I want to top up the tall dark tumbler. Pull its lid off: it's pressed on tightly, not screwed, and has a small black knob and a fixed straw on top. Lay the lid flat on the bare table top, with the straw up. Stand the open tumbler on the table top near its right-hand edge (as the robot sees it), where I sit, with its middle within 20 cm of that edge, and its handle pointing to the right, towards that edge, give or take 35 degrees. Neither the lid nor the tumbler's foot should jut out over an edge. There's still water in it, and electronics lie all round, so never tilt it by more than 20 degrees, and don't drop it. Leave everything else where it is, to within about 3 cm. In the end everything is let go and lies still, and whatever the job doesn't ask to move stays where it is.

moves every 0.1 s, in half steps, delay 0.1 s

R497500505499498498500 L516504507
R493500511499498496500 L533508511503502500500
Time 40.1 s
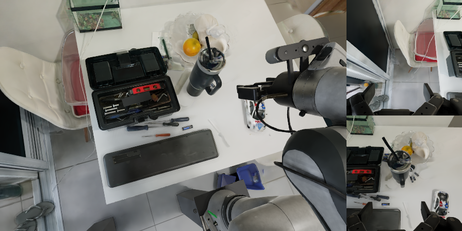C571 R573621313486587548595499530089e606576164 L400621258484587547595501531089e466575121

R489502517498496494500 L561516522506504500500
R485502526498494491500 L584520531508504501500
R486500530498494491500 L585518533510504499500
R485496539499492490500 L591518533511504501500
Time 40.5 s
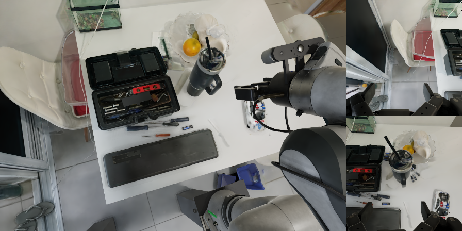C571 R571622313486588546595498532089e606574166 L408624261485587547596502528089e466576120

R485496544500492487500 L592516532513502500500
R483494548500492484500 L594518533513502500500
R483496554499490483500 L597518534513502500500
R479496559499488483500 L599520534513504500500
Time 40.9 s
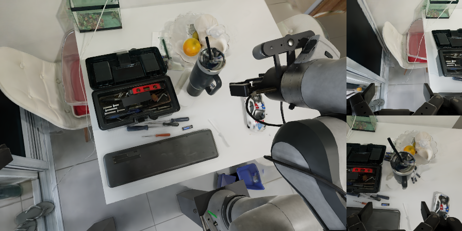C571 R568623317488588545594495535089e606569171 L420627266485585551597502526089e464578117

R479496559499488483500 L597520534512504498500
R478496563499488483500 L597522534513504497500
R476496565497488481500 L598522535513504497500
R478496563499486480500 L598522535512504498500
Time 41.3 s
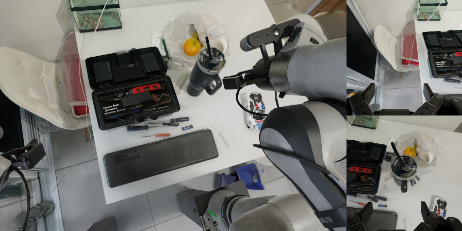C571 R565623322491590544591490540089e604563178 L433630270486582555597501523089e461578116

R476496565499486480500 L599524537510504497500
R475498566500486482500 L600526538510504497500
R475498563499486483500 L599528540507504496500e496464529
R475496563499486483500 L600530541507504496500e501460538
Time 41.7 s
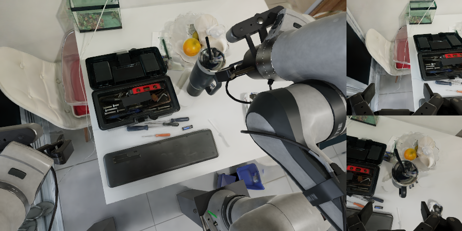C571 R561624328495591542588484545089e601557187 L446633274487580559598501520089e460576117

R473496564499486483500 L602530540507504496500
R473496564500488482500 L600526541507504496500
R473496564500488482500 L606524542507504496500
R473496564500488482500 L611524542508504494500
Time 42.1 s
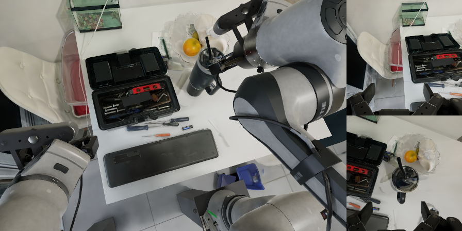C571 R557624334499591541584478550089e598553195 L458637279487577562598502518089e461572121

R474496562500486484500 L611524542508504494500
R477496559500488484500 L611524542508506494500
R478496555498488486500 L608526545506504495500
R481496552500490487500 L603524544506504495500
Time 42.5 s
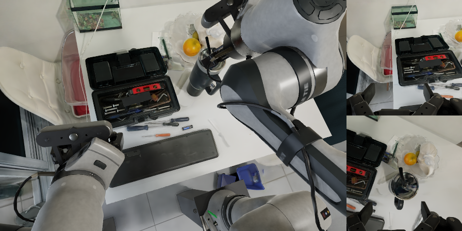C571 R554625340503592540580474554089e594550202 L473641283489574566599501515089e463568127

R482494547500490487500 L600524547506502495500
R486494543500490487500 L601524548506504495500
R488494539501492489500 L600524547506504495500
R489494533499492490500 L601524545506504495500
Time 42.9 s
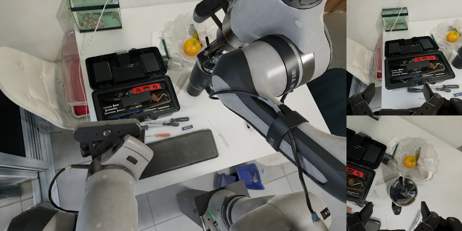C571 R551625344505592539577471557089e592548207 L486644287490572569599502512089e469565135

R492494531499494490500 L604524546506504495500
R494492526501494492500 L601522545506504495500
R497492521499496493500 L601522545506504495500
R499492517499496493500 L602522547507504496500
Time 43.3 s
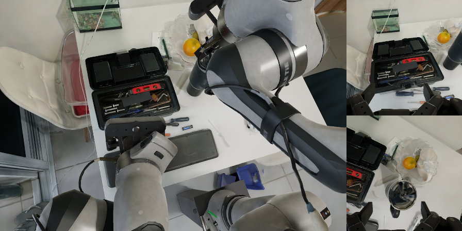C571 R550625346506592539575470558089e591548210 L499648292492570571599501510089e477564142

R502492514500496494500 L600520544507504496500
R503492513500498494500 L603520544507504496500
R502492512 L603520544509504495500
R502494512 L600518544509506495500
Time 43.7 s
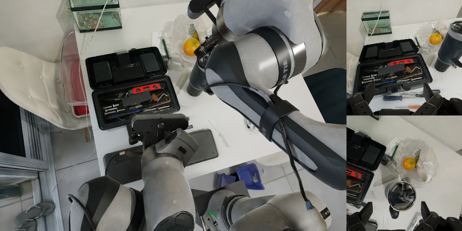C571 R550625347507592540575469559089e591548211 L512652297494568573600501508089e485566149

R501496507 L600520544509506498500
R501500504 L598518545509504498500
L597518544510504499500
L594520546513504500500
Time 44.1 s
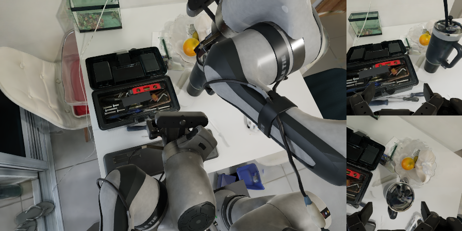C571 R550624348508592540574468559089e590547212 L526656302497567575600500504089e493570154

L592526548514504501500
L588528549514504501500
L585536554514504501500
L582542557514504501500
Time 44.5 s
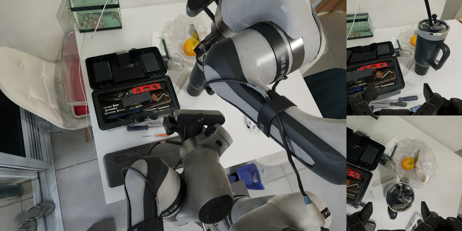C571 R550624348508592539574468559089e590547212 L538660306499564577600500501089e501576159

L579546556514504501500
L573554559518498500500
L572560560524494501500
L567564561528490500500
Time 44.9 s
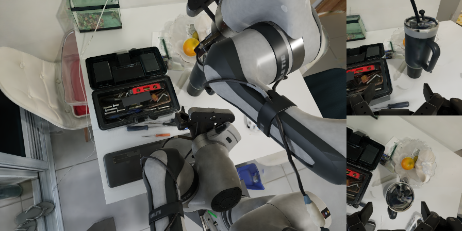C571 R550624348508592539574468559089e590547212 L547667312499560580600501500089e509587163

L562574561533488501500
L556582563533488501500
L549584564531488503500
L541588565531488503500
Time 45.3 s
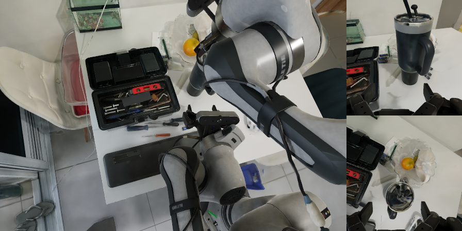C571 R550624348508592539574468559089e590547212 L554677319495550587600501505089e517608164

L539590564530486501500
L534588563528488500500
L528560549523492499500
L526548543521494500500
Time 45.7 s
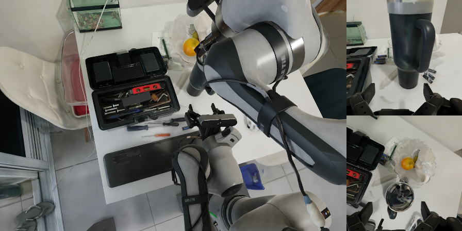C571 R550624348508591540574468559089e590547212 L558690325489540591599502511089e521630166

L522540539520494499500
L523536536517492499500e493574532
L521534532516494497500e493556535
L517530530514494498500
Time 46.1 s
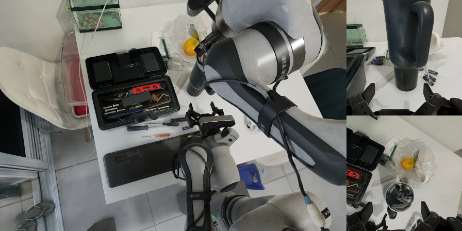C571 R550624348508591540574468559089e590547212 L560696329487533593599502514089e520642169

L513518525509496498500
L511512522509496498500
L510512518507496499500
L509512516509496498500e499504524
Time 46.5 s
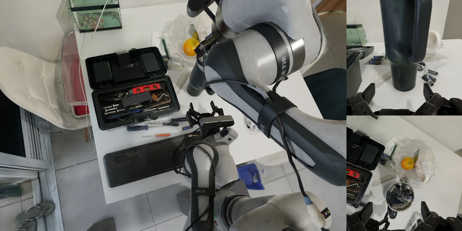C571 R550624348508592540574468559089e590547212 L561699332486530594599501515089e520646172

L509514516510496499500e501500526
L509516516509496498500
L509512514503496497500
L506508510
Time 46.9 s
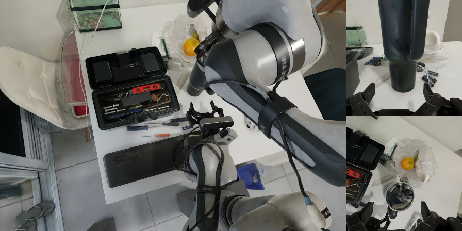C571 R550624348508591540574468559089e590547212 L562701333485527595599501515089e520647174

L504506507
L501504504
L501504504
L503504503
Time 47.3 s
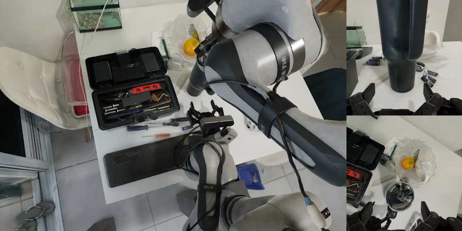C571 R550624348508591540574468559089e590547212 L562702334485527595599501516089e520647175

L503502503
hold
hold
hold
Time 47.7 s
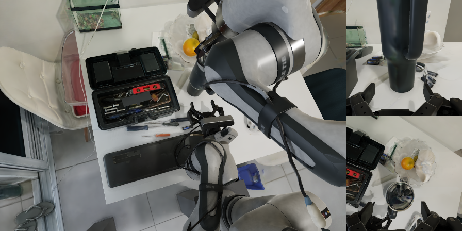C571 R550624348508591540574468559089e590547212 L562702334484526595599500517089e520647176

hold
hold
hold
R502516509500500500488 L497502515
R504534515500500500488 L495506531
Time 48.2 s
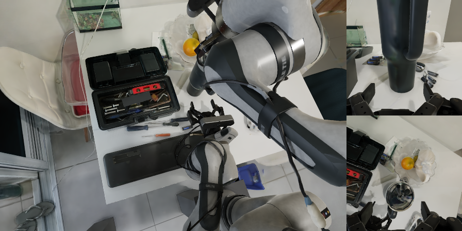C571 R550624348508592539574468559087e590547212 L562702334484526595599500517089e520647177

R508560525500500500472 L491512555
R510580536502500499481 L490516569
R507568533502500499483 L494512558e497492565
R507564536502500499477 L498514559e494492568
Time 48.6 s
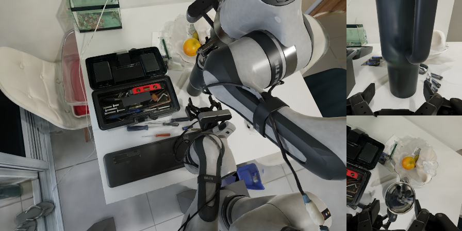C571 R551633350508592539574468560059e589547214 L559704342482527595598501518089e519647183

R506556535500500500486 L503514553
R504544533502502499487 L506514545
R503538529502502499489 L505514540
R503530526503502500492 L504512536e493484550
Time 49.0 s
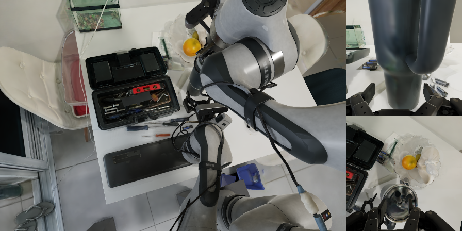C571 R552640352508592539573468560043e587547219 L558705349483526595598501518089e518647192

R501526523503502500494 L505512530e495482546
R503520519 L505512525
R503516519 L506512516
R503512516 L503514513
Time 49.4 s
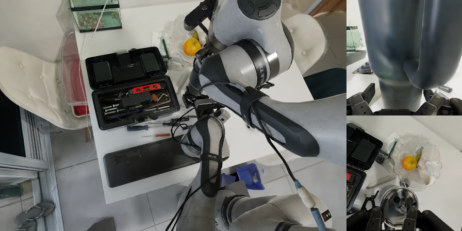C571 R552642354508592539573468561037e586546221 L558705354484524596599501516089e517646197

R502508514 L502516512e496476529
R502508514 L499516511e496474532
R500506513 L501516510
R500506513 L502512506495498497500
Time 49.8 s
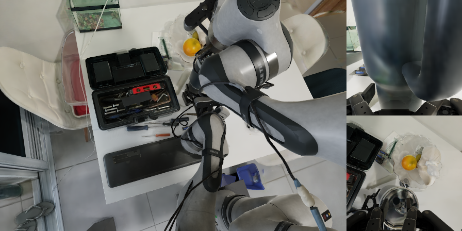C571 R552643354508592540573468560037e586546222 L558705357484524596599501516089e517645201

R501506510 L503512500495498497500
R499504508 L502516496
R497502505 L501518492
R497498503 L499518493
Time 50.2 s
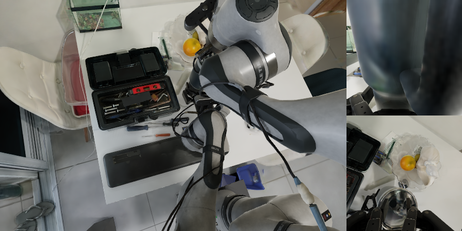C571 R553644355508591540574467559037e586546223 L558705358484524596599500516089e516643202

R496496501 L499516493
R496496501 L498512494
R498496501 L499508496
hold
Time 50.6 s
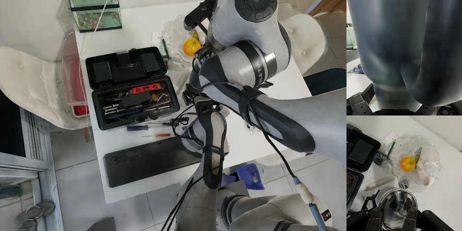C571 R552644356508591540574467559037e586546223 L558707357484526595599500517089e516643202

hold
hold
hold
hold
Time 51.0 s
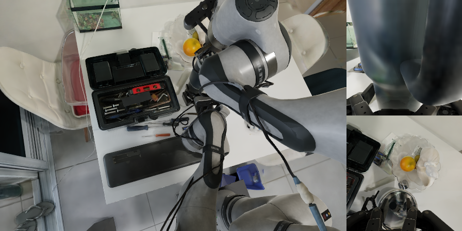C571 R552643356508591540574467559037e586546223 L558707357484526595599499517089e516643203

hold
R500500497497500500463 L498500501500500503460
R500500497497500500463 L498500501500500503460
R500500497497500500465 L500500500500500503460
R499500498500500500474 L498500501501500502460
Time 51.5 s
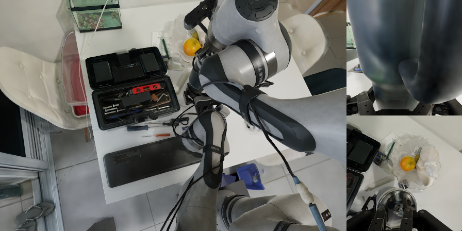C571 R552643356508591540574467559016e586546223 L558707357484526595599500517077e516643203

R500500500500500500483 L498500501501500502460
R501500502500500500491 L497500500500500500460
R501500502500500500491
R501500502500500500491
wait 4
R501490502
R501482502
R501472502
R501464502
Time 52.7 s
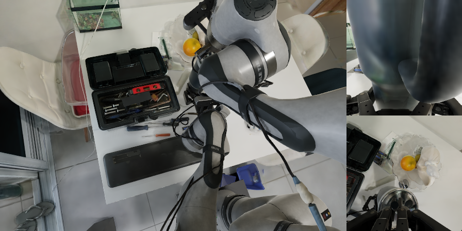C571 R552643355509591539574467559009e586546223 L559707357484526595599501517077e516642203

R501450502 Le501480510
R500434503 Le500476513
R497422503
R495414504504496502491 L502502499498498494490
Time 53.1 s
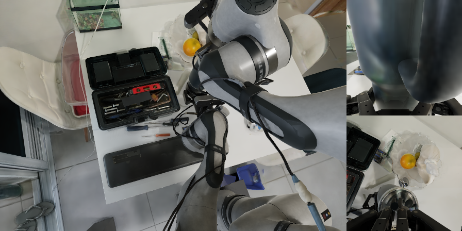C571 R553641356510592538574468559009e586546223 L558707357484525595599503516077e516641203

R496418501504496502491 L502502499500496494490
R499440493 L503502497
R497462487 L504500499e498480513
R494474484 L506500500e497480515
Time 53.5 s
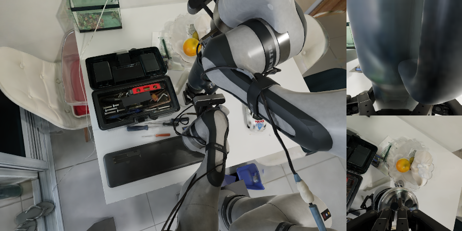C571 R553630358510591540574466558009e587547221 L557707357483526595598500518077e516639204

R493478482 L507500502
R493478482 L507502502
R493476482 L507500502
R490480482 L507500502
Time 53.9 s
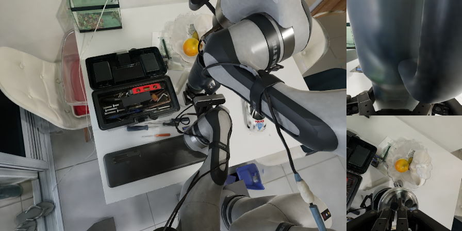C571 R553628358510591540574466558008e587547221 L557707357482526595598500518077e516637205

R490486482 L507500502e498492507
R490492482 L506500500e498492507
R489494481 L504500502
R489496481
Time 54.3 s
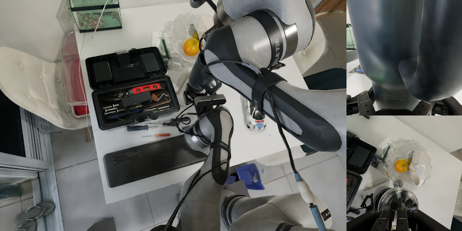C571 R553627358510591540574466558008e587547220 L558707357483526595598501517077e516636206

R489496481
R491496484
R496496485
R499500490
